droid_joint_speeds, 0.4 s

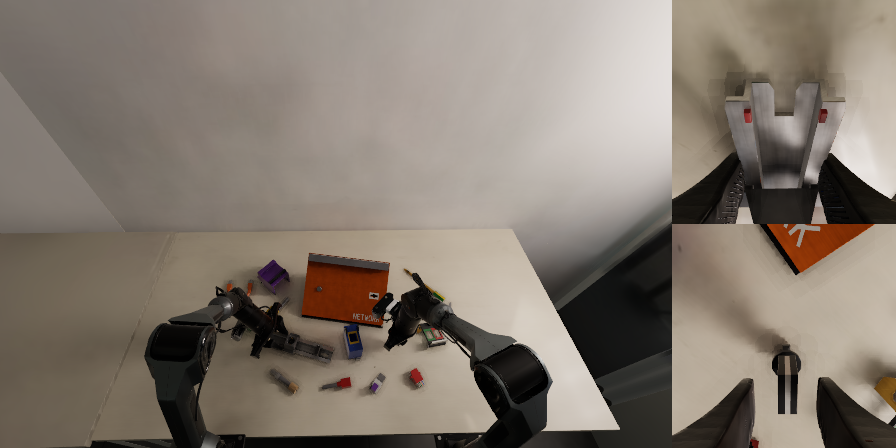R joints 26 102 -59 1 52 -23, 286 -177 63, 1 1 -100, 71 -70 0, 37. L joints -3 114 -56 -40 52 -47, 291 181 19, -13 -48 -87, 96 -28 1, 44. Camera -52 34 926, 67 -2 -74, -1 -100 2

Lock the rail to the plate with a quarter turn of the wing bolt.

[0.01, 0.06, 0.05, 0.00, -0.11, 0.00, 0.64, 0.00, 0.00, 0.00, 0.00, 0.00, 0.00, 1.00]
